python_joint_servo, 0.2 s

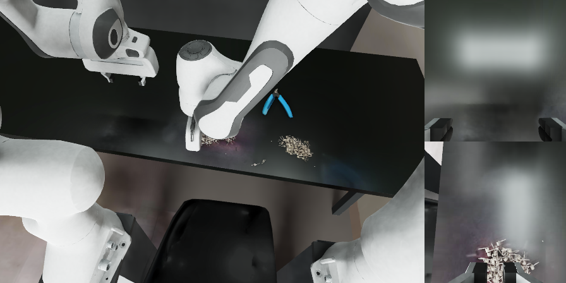R joints 20 30 28 -130 -35 155 30, 325 101 58, 2 2 -100, 100 2 2, 14. L joints 6 0 -4 -154 0 154 47, 412 324 140, 0 0 -100, 0 -100 0, 78. Camera -139 -1 707, 55 7 -83, 13 -99 0
right.servo_j([0.343, 0.528, 0.493, -2.277, -0.605, 2.708, 0.520])
right.gripper.move(0.014)
left.servo_j([0.107, 0.000, -0.074, -2.689, -0.005, 2.684, 0.823])
left.gripper.move(0.078)

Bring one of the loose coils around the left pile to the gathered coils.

right.servo_j([0.367, 0.585, 0.486, -2.204, -0.587, 2.664, 0.532])
right.gripper.move(0.015)
